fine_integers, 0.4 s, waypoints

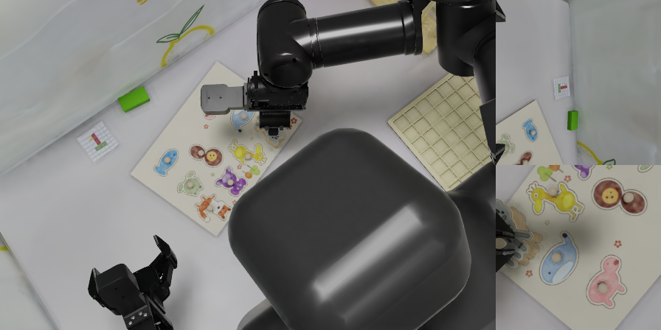R 312 -136 56, 0 1 -100, 82 -58 0, 11. L 253 221 183, 80 -13 -59, -14 -99 3, 107. Camera 115 66 1236, 13 -9 -99, -59 -81 0
31203,-13559,5607,-27844,-14407,-39,1086,25350,22075,18296,27180,-1699,13769,10740

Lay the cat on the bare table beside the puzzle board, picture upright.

31343,-13756,5604,-27878,-14504,-64,0,25350,22075,18296,27180,-1699,13769,10740
